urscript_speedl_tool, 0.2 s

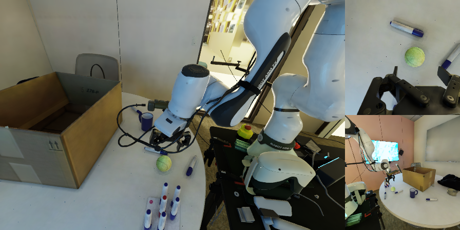R 33 418 403, -10 98 14, 99 8 14, 88. Camera 553, 7 53 85, 99 -14 0

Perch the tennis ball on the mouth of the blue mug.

speedl(in_tool([0.030, 0.003, 0.026, -0.14, -0.24, 0.10]), a=5)
rq_move(0)
